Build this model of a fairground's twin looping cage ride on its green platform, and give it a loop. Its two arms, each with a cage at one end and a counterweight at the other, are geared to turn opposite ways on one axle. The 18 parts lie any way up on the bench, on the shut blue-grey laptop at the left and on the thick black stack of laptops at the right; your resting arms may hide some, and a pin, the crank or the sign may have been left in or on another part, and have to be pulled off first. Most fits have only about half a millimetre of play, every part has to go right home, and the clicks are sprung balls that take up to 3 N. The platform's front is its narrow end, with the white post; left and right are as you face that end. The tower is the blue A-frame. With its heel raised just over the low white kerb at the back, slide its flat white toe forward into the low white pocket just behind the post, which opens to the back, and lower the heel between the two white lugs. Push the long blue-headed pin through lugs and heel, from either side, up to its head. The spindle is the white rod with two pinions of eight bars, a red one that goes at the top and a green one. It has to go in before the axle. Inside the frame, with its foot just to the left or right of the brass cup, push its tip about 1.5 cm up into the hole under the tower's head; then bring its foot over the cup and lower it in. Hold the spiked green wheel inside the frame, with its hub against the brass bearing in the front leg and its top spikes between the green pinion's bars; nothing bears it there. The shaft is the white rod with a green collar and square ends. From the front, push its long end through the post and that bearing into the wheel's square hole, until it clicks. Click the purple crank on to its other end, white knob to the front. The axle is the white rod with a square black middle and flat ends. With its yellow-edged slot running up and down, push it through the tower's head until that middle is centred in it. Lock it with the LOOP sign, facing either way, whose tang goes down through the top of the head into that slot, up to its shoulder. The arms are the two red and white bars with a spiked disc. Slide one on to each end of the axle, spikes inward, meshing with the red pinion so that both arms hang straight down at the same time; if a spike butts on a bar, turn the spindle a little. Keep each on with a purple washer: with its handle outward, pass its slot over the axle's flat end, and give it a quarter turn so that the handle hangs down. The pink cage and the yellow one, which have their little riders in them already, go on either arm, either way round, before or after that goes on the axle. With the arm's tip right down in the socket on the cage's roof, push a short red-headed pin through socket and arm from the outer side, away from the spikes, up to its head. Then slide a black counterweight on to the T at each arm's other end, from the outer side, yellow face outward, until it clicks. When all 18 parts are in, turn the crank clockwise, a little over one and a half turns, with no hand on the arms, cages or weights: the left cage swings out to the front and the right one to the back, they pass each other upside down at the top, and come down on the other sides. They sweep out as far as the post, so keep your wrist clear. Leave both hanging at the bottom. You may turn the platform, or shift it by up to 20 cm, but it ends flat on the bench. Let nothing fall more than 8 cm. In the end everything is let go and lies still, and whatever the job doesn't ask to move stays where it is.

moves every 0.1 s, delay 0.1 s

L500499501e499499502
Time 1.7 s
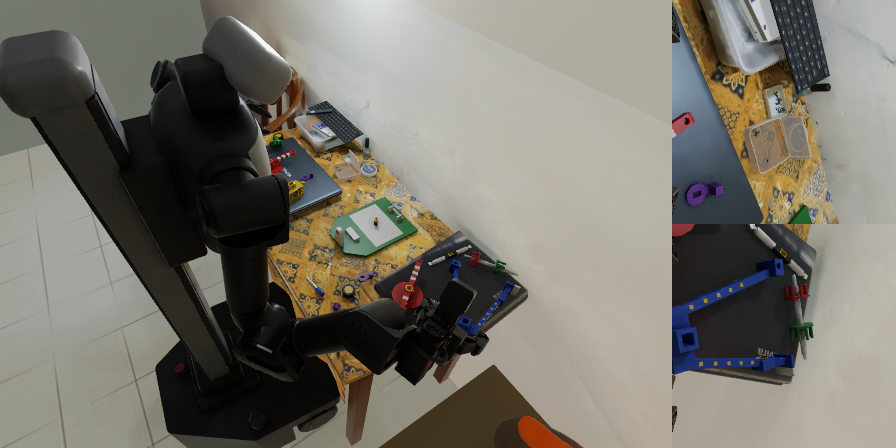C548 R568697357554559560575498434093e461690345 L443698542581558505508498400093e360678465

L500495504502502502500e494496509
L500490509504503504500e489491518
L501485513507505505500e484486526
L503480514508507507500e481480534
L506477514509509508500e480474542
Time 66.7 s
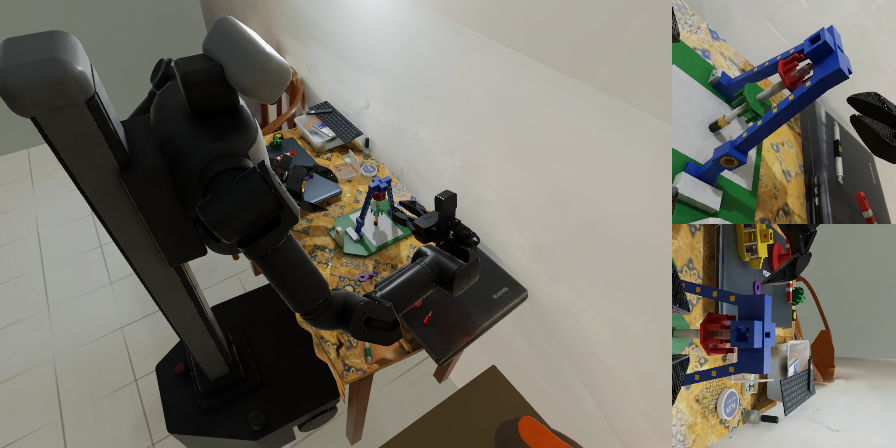C548 R540701450449526582585498553027e501676346 L499716470591538484467544416093e355673471

R510500469505505497500e485506484
R515502453506509495500e477508476
R516504438506511492500e471508470
R515506426504511489500e467506467
R513507418502512487500e465502465
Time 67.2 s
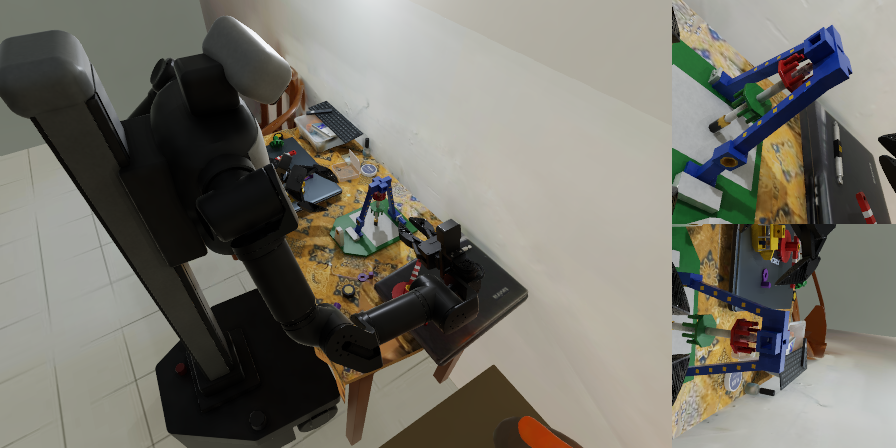C548 R546701425463522590590482541027e491678336 L499716470591538484467544416093e355673471

R509507414499512486500e464498464
R503507414496511486500e464495465
R499504420494510486500e467492468
R496502431493508488500e472491473
R496500447494505491500e480491480
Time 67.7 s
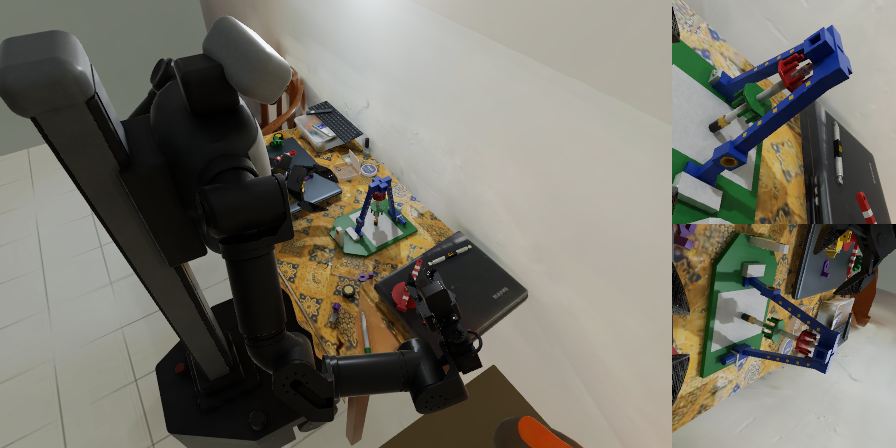C548 R548703389485532594588462527027e477677322 L499716470591538484467544416093e355673471

R497500467496503494500e488494488
R499500486498501498500e495497495
R499501496
hold
hold
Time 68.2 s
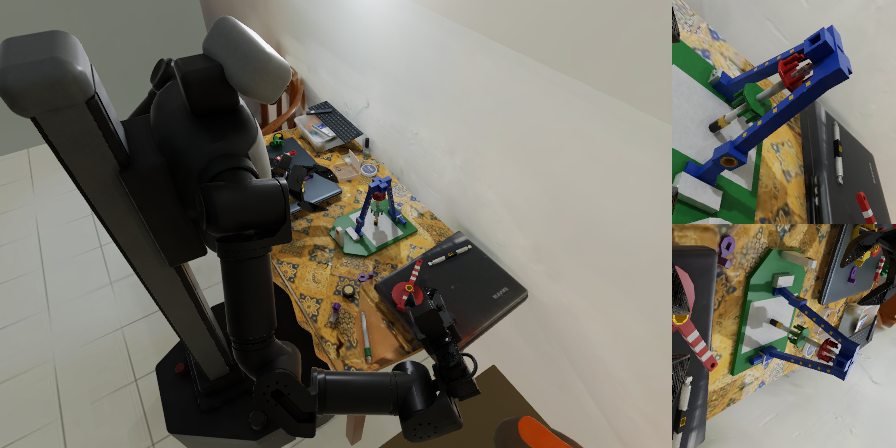C548 R547703378490537592587458526027e470674316 L499716470591538484467544416093e355673471

hold
R497505495499501502500e496498497
R489518486497504506500e487495490
R477535472494508512500e475490482
R464548460491510517500e467483476
R455553451489511520500e464477473
R451551447487511520500e466473474
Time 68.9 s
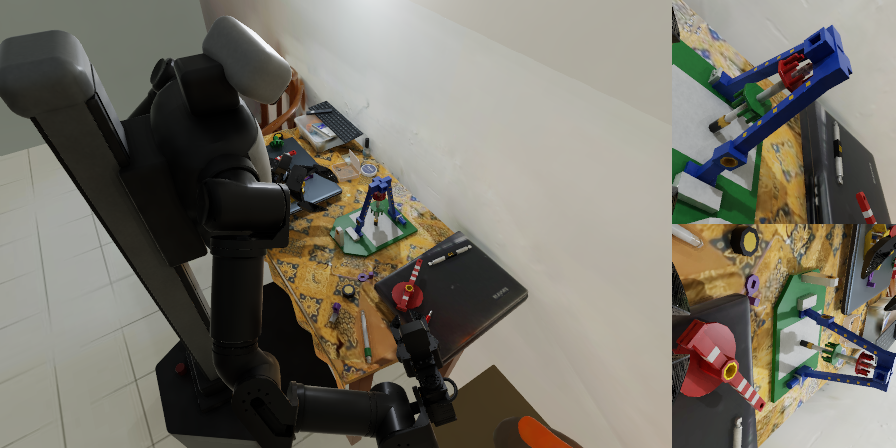C548 R537717366493544590595476519027e462670310 L499716470591538484467544416093e355673471

R452544448487510517500e470472477
R458533456489507514500e478475482
R472520471493505509500e487483489
R489507488497502503500e495492495
R497501497
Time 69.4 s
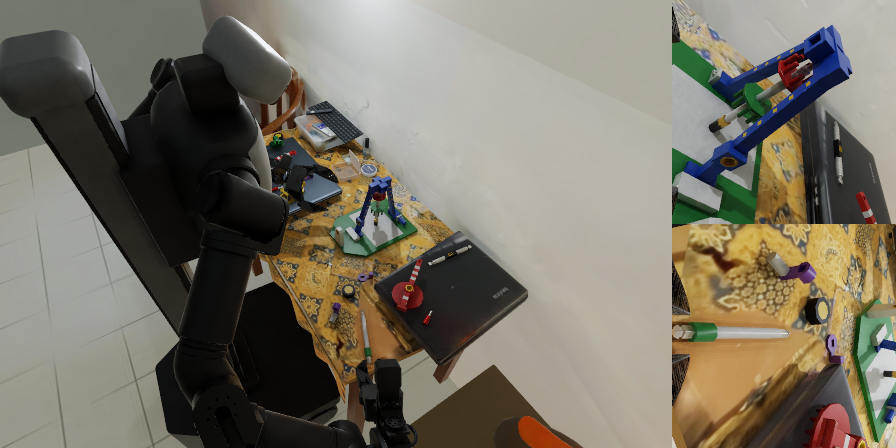C548 R518734346493557582600502507027e451659301 L499716470591538484467544416093e355673471

hold
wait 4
R501501503500500501505
R501503506500500501505
R500504508
R499505508
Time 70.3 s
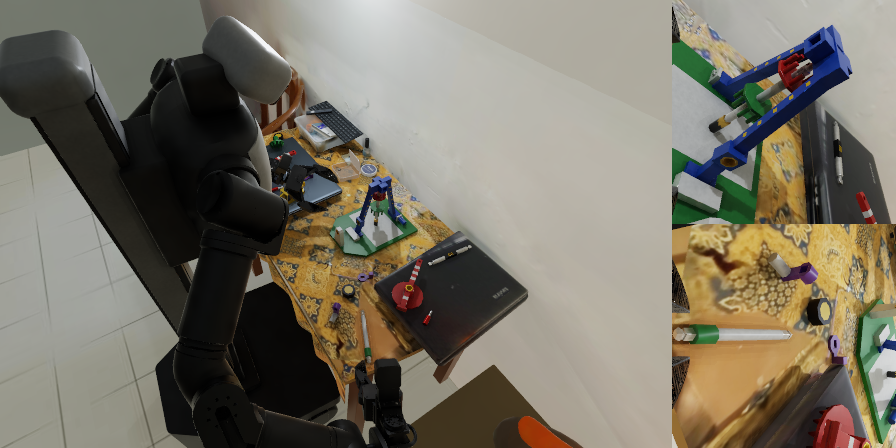C548 R519735347493557582600502508030e451659301 L499716470591538484467544416093e355673471

R499505508
R499505507
R499504506
R499504506
R499504505
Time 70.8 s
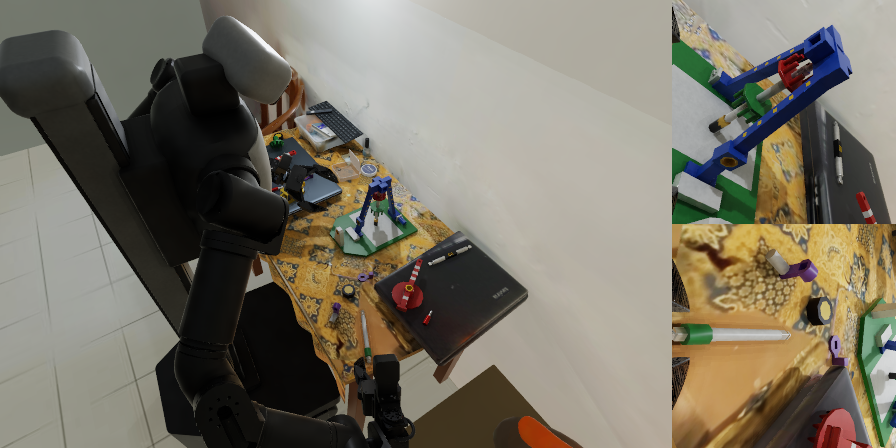C548 R518737350493557582600502508031e451660302 L499716470591538484467544416093e355673471

R499504505
R499504505
R499503505
R500503505
R500503505
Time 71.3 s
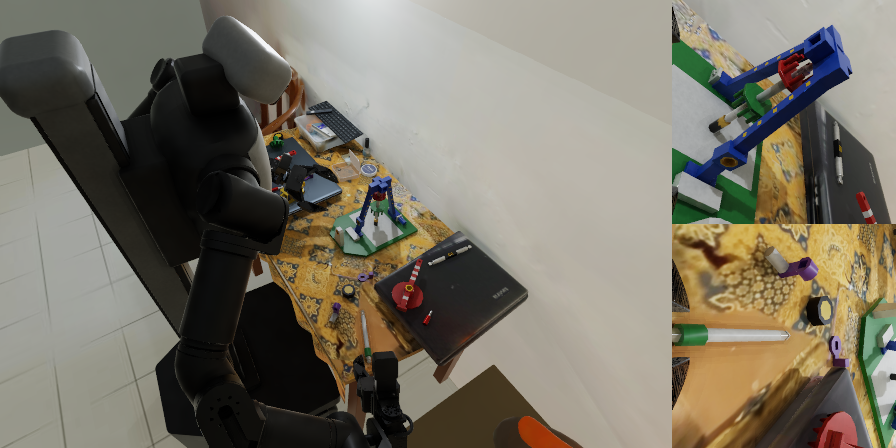C548 R518738352492557582600502508031e451661303 L499716470591538484467544416093e355673471

R499504505
R499504505
R499504505
R500503505
R500502503
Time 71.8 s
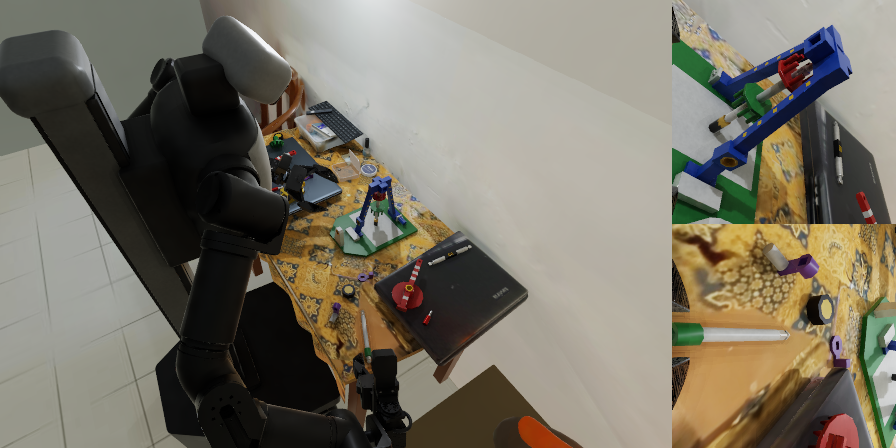C548 R518740354492557582600502508031e451661303 L499716470591538484467544416093e355673471

hold
hold
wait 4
R499500500500500500468
R499500500500500500468
R500500500500500500477
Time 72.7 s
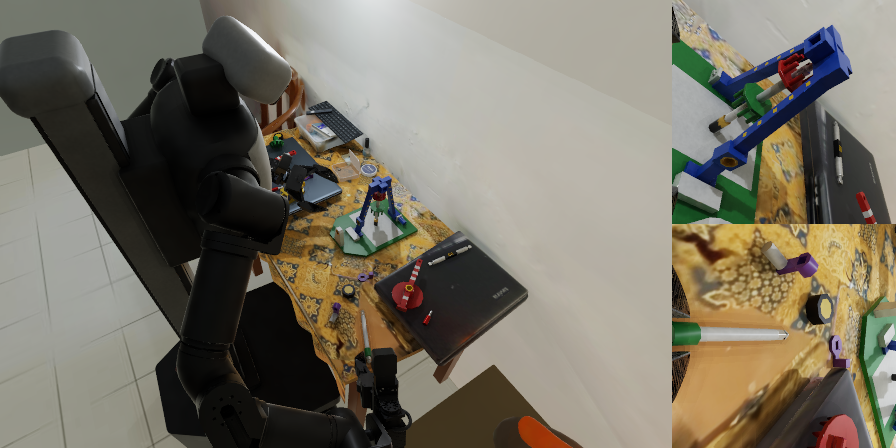C548 R518740355492557582600502508016e450661303 L499716470591538484467544416093e355673471

R500500500500500500484
R500500500500500500484
R500500500500500500484
R500476500
R500453500
R500440499
R498441499
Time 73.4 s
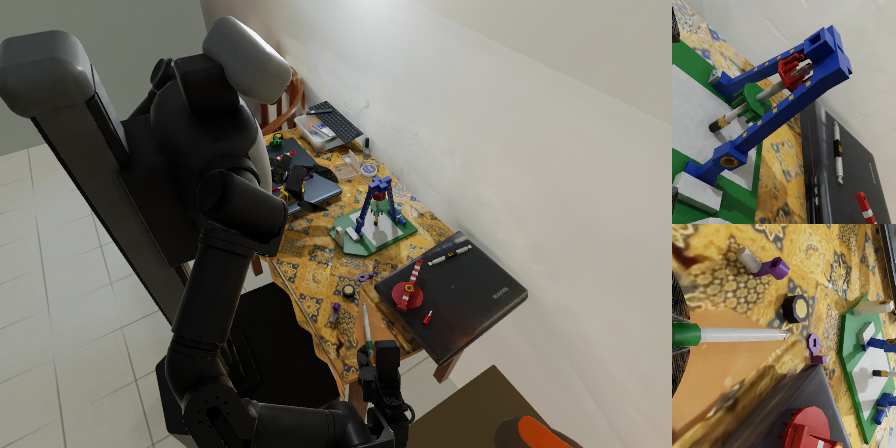C548 R518728355493557582600503507016e447656300 L499716470591538484467544416093e355673471

R498465499
R499488499
R498500499
hold
hold
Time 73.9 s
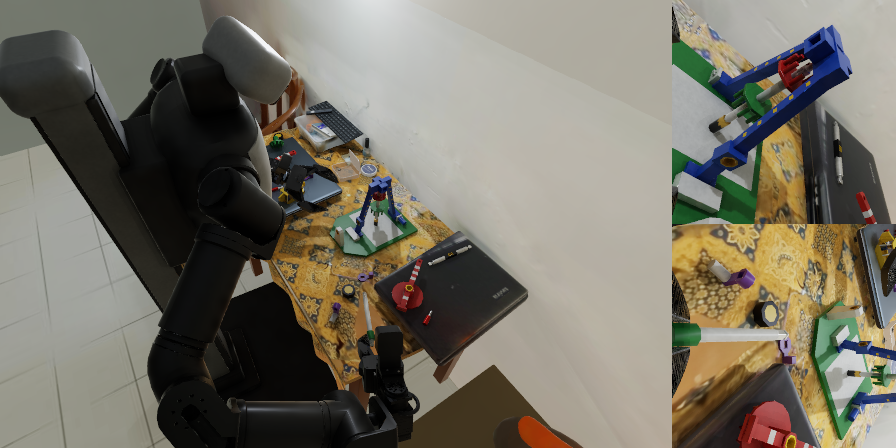C548 R518717355493557582600502507016e444649297 L499716470591538484467544416093e355673472

L501499501502501500500e501500503
L502495502507505499500e501499512
L503490504515511498500e502498526
L504484506523516496500e503495538
L504482507530520495500e506491549
L503482506535523495500e509486557
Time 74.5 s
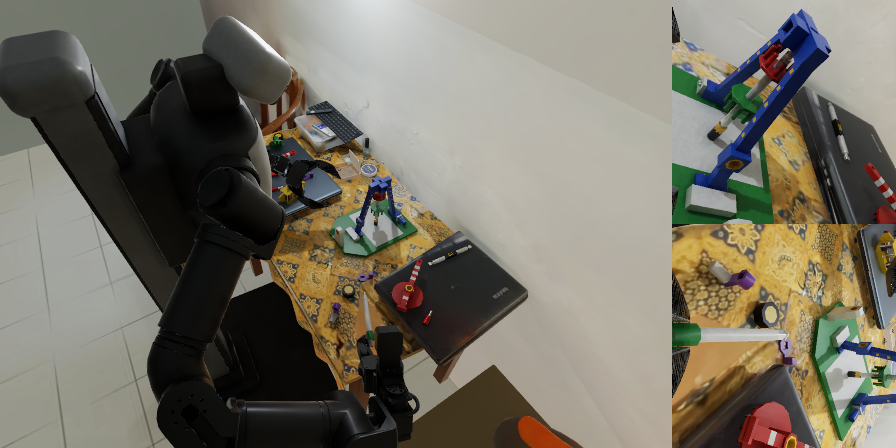C548 R518717355492557582600502508016e444649297 L499712472588541477454568442093e357670485

L501484507539527496500e513480562
L499487509543529496500e517473564
L498490516547530497500e520465564
L496494522549530498500e524458561
L496494531550529498500e526451556
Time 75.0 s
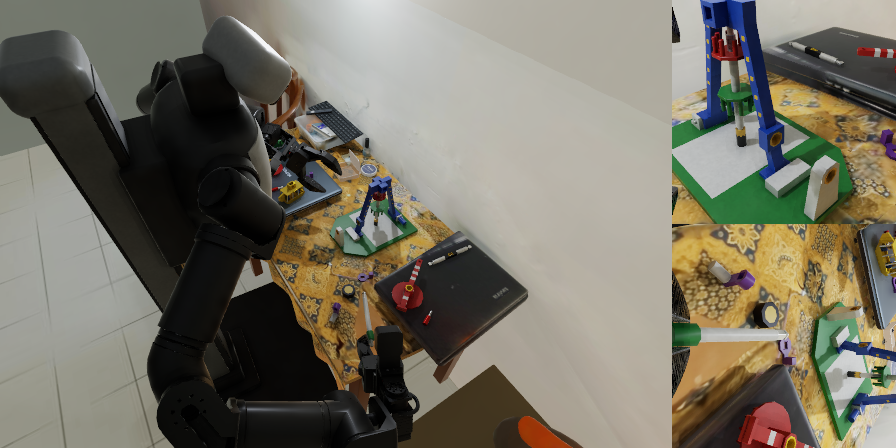C548 R518716355492557582600502508016e444649297 L498707478577558473451581533093e365656514

L497494538550526500500e527447549
L499490544549524500500e528445541
L502485547546522500500e526444532
L505482549543519500500e524447524
L507478545538516499500e521453517
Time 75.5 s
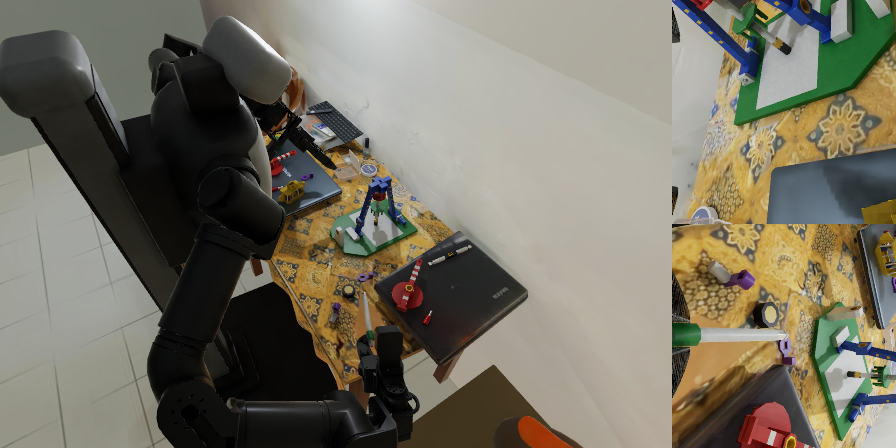C548 R518716355492557582600502508016e444649297 L497703500570572499479521595093e377632534

L507477538531512499500e517459511
L506480527523509499500e513469506
L504487516514505500500e508482503
L501495506505502500500e503493501
hold
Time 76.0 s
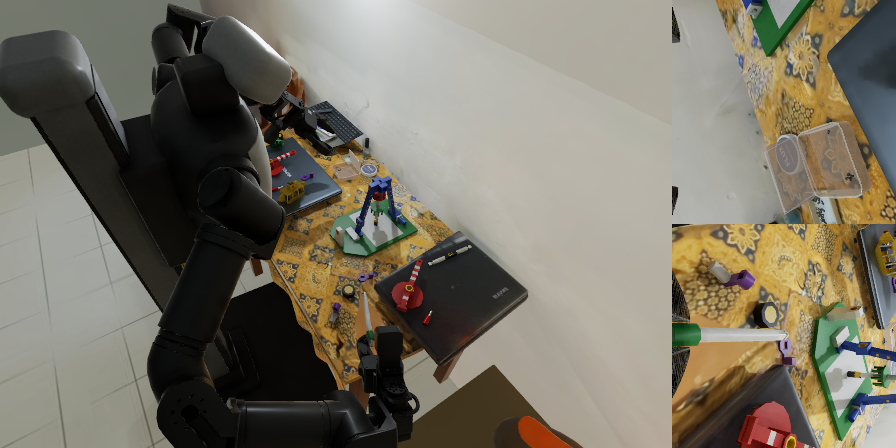C548 R518716355492557582600502508016e444649297 L500696513571569515492487599093e383617538

hold
hold
hold
L492509510502498504500e501499500
L466534537506491516500e502494501
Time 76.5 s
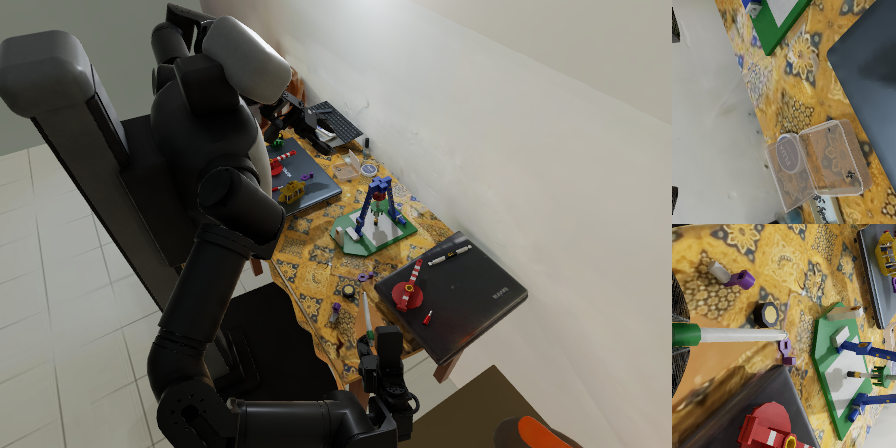C548 R518716355492557582600502508017e444649297 L498697514570570516492486599093e383616538

L430556569511484529500e502487500
L400557587514480536500e501482499
L385541587515480537500e498480498
L393521572513483532500e497483498
L429507545508489521500e498489498
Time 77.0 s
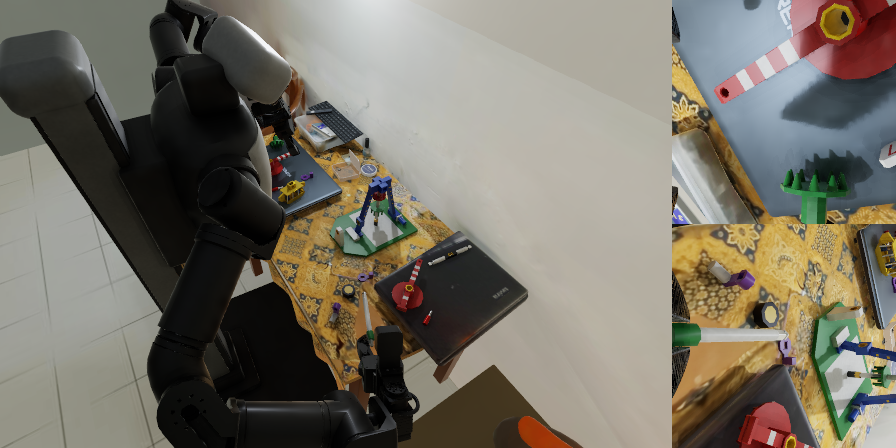C548 R518716355492557582600502508017e444649297 L451720551512587547479456587093e383610537

L470501519503495509500e500495499
L494499505
hold
L499499502
hold
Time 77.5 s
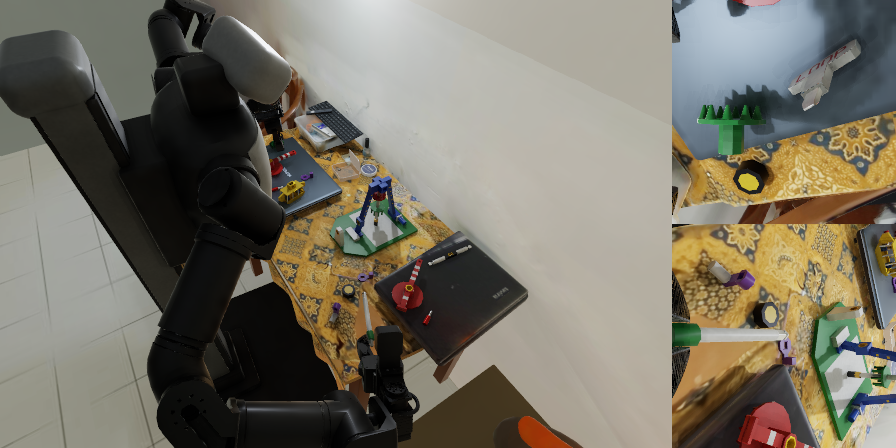C548 R518716355492557582600502508017e444649297 L443720555503587549479452585093e383608537

hold
hold
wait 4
L500502499500500500460
L499503499500501500460
L500504500500501500460
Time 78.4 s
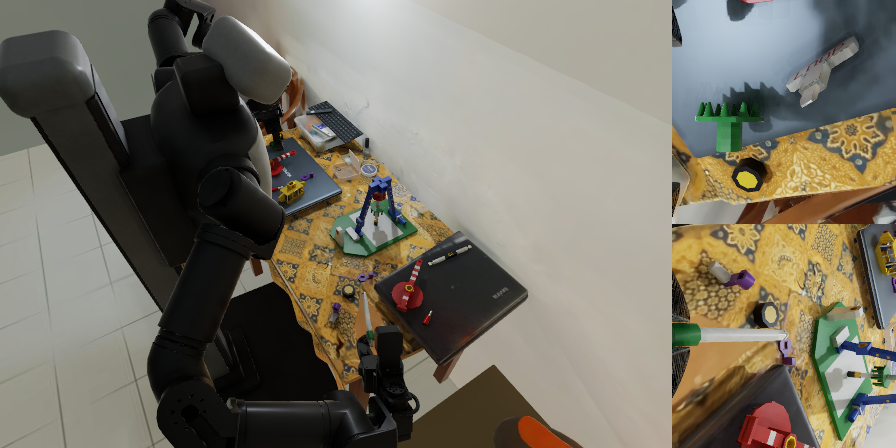C548 R518716355492557582600502508017e444649297 L443720555503587550479452585071e383608537

L499503500500500500460
L500503501500500500475
L501503501500500500485
L501503501500500500495
L501503501
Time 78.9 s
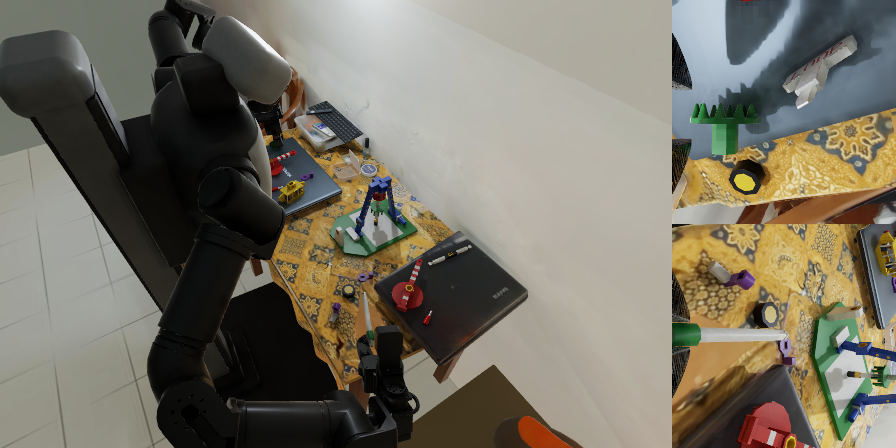C548 R518716355492557582600502508017e444649297 L443721556503587550479452585032e383610537

L501504502500500499495
L501505502500500499495
L500505502
L500505502
L501504502
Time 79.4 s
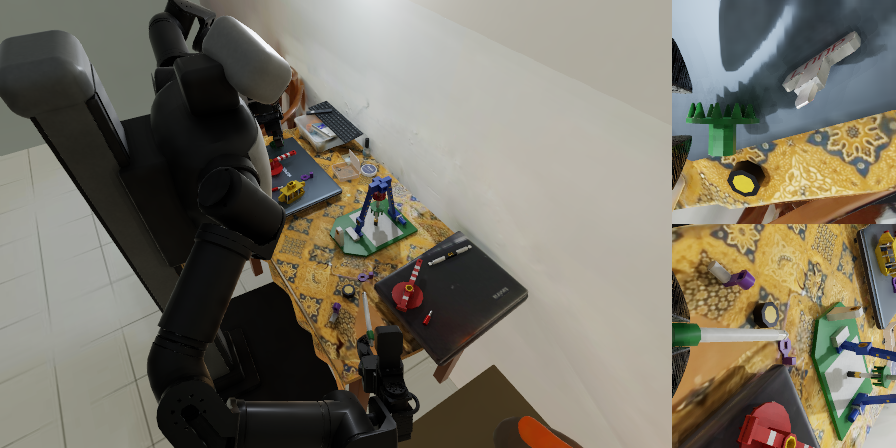C548 R518716355492557582600502508017e444649297 L443724557504587550479452585028e382611537

L501504501
L501504501
L501504501
L501503502
L501504501
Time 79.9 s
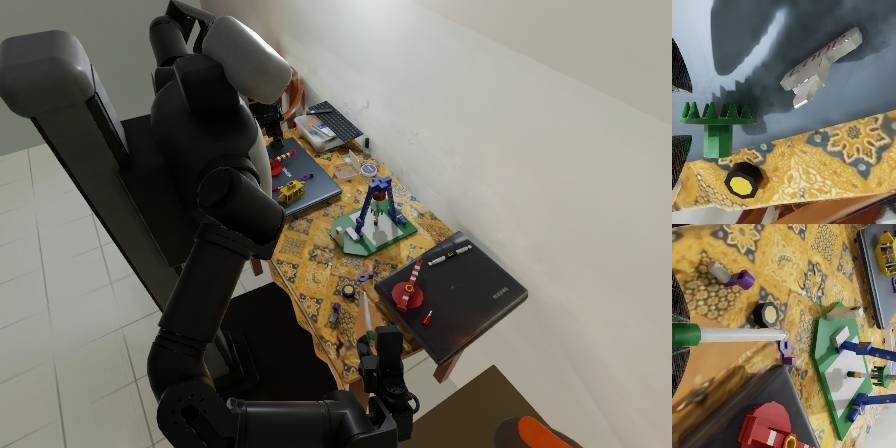C548 R518716355492557582600502508017e444649297 L443725558504587550479452585028e382614537

L501504501
L501504501
L501503502
L501503502
L501503501
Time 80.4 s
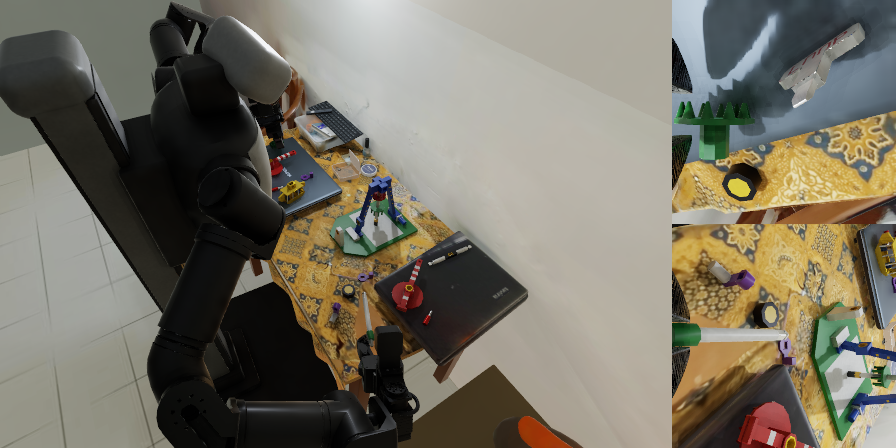C548 R518716355492557582600502508017e444649297 L443727559504587550479452585028e382616537

hold
hold
hold
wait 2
L500500500500500500472
L500500500500500500472
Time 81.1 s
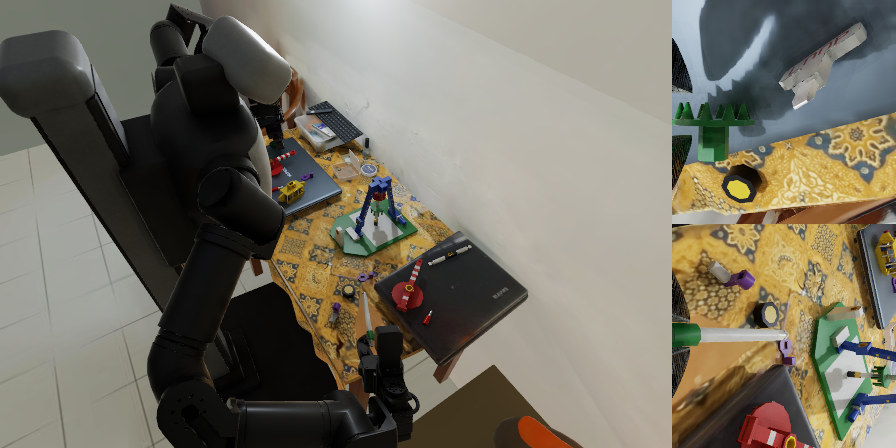C548 R518716355492557582600502508017e444649297 L443727559504587550479452585020e382616537

L500500500500500500481
L500500499500500500486
L500500499500500500486
L500500500500500500486
L500476500
L500452499
L502437505
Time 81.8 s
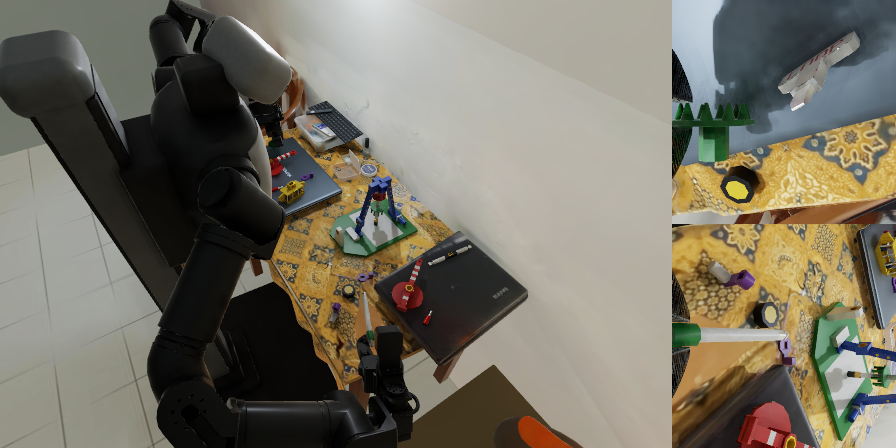C548 R518716355492557582600502508017e444649297 L443719558504587548478453586015e383608536

L501438504
L501462504
L501486504
hold
hold
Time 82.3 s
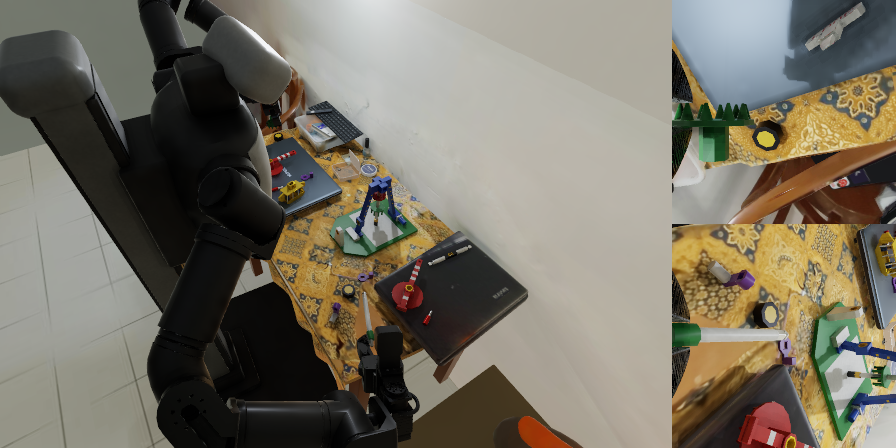C548 R518716355492557582600502508017e443649297 L443704559504587550479452585015e383590533

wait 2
R497502503e499499500
R489507513503502502490e495498500
R476514527506504505490e490496501
R461519538509506508490e485495501
R450519547511508511490e481492502
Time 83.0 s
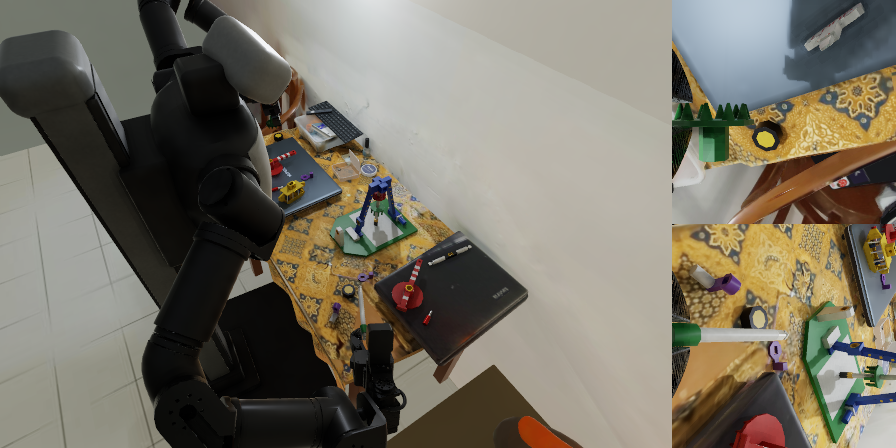C548 R510721364495550586600506502017e439647297 L443704559504587550479452585015e383590533

R442517551512511514490e477490502
R437511553513515515490e474487503
R435504552513519518490e473484504
R437498547512521520490e473481504
R444493540509522520490e475480505
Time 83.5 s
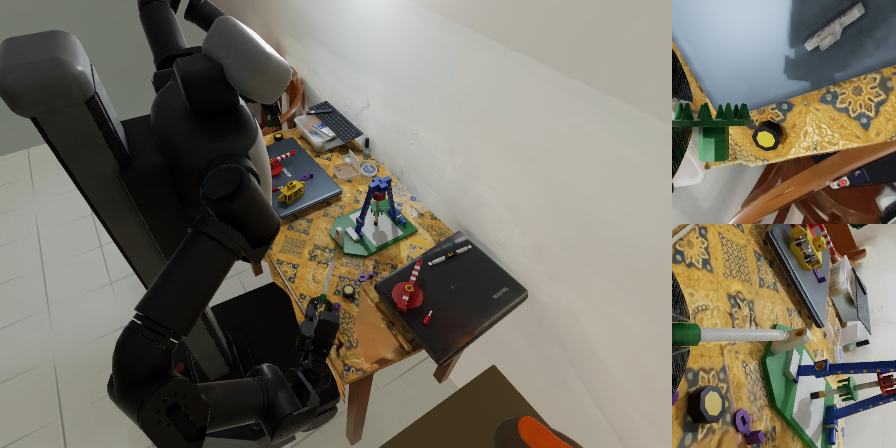C548 R483725390513531594591534476017e428641299 L443704559504587550479452585015e383590533

R450491532507522521490e476479505
R458490524506520520490e480480505
R466492517504518518490e483483505
R475494512502514514490e488486504
R484496507501508508490e493491502
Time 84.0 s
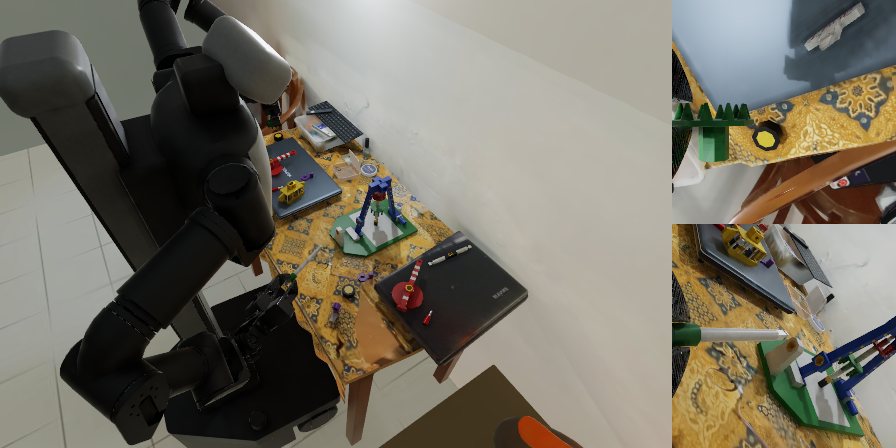C548 R465721400536531588563561452017e419633301 L443704559504587550479452585015e383590533

R493498503500503503490e497496501
hold
hold
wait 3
R503502505501503501490e499506502
R509508518503509504490e498521507
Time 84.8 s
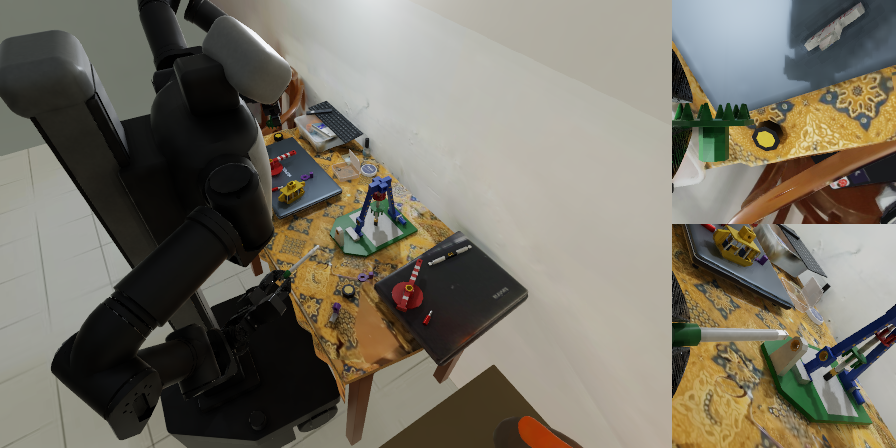C548 R463721402538533586559563450016e417635303 L443704559504587550479452585015e383590533

R515514536506514507490e497539515
R515515552508515510490e499551522
R510513559509513511490e503553525
R503508556508509509490e507546523
R500504540505505506490e507531516
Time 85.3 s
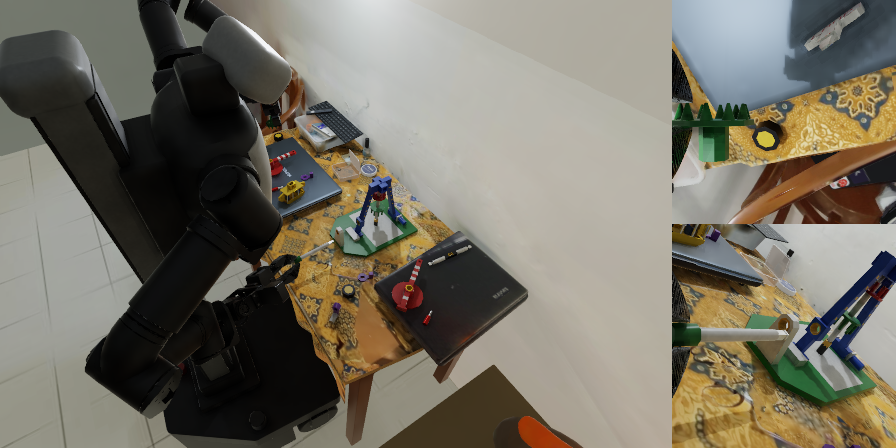C548 R469728421552532579537575445016e416650309 L443704559504587550479452585015e383590533

R499500519503501503490e504514507
R500500504
hold
hold
hold
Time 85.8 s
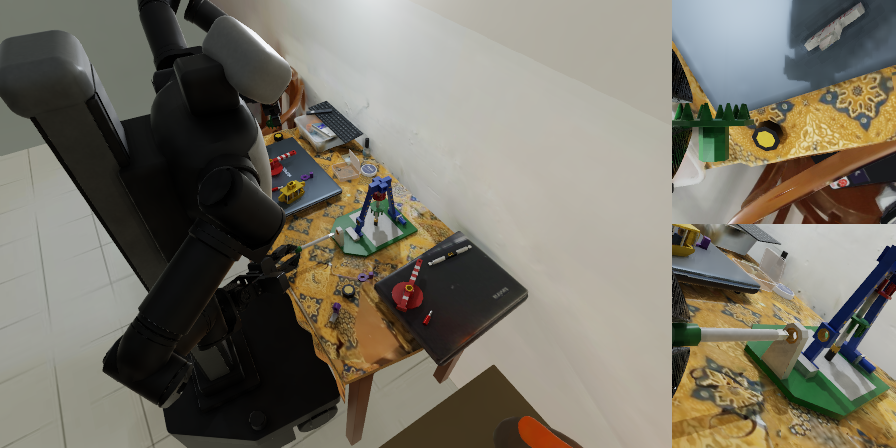C548 R469728428553531579532579447016e418657313 L443704559504587550479452585015e383590533

R503501501
R504501501500499500490
R505500501
R506499502499499500490
R506499502
R506498502
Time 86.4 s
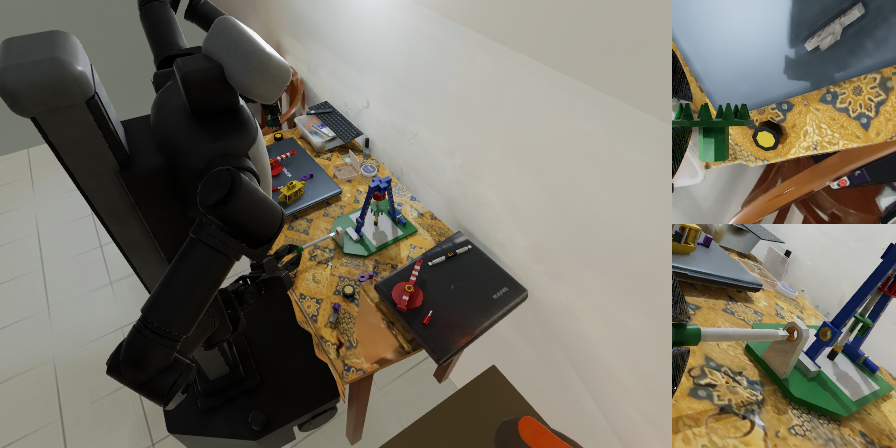C548 R470729429552532579532578447016e419657312 L443704559504587550479452585015e383590533

R505500502
R505500502
R506499502
R506499502
R506499502
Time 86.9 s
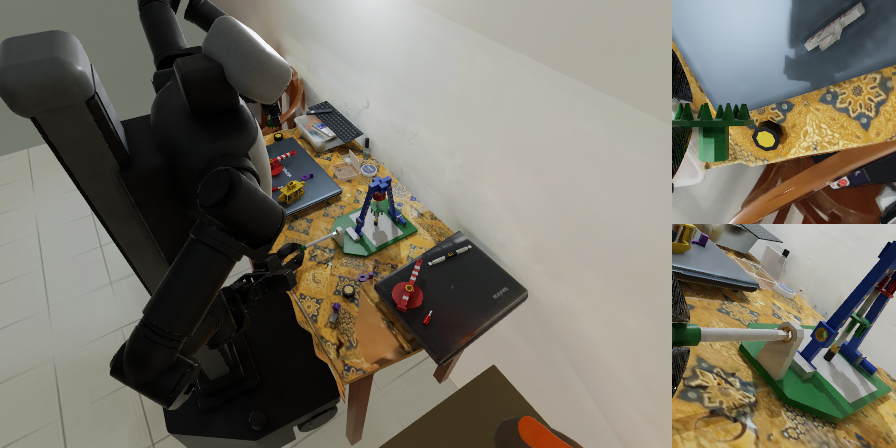C548 R472729430552532579532578447016e420658312 L443704559504587550479452585015e383590533

R505499503
R506499503
R506499502
R506500502
R504500502
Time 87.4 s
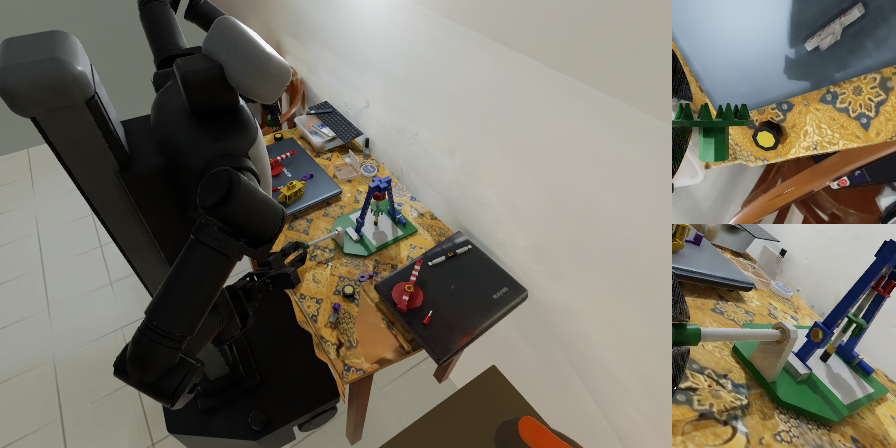C548 R474729431551532579532578447016e421659313 L443704559504587550479452585015e383590533

R504499502
R504499502
R505499502
R506500502
R506500503
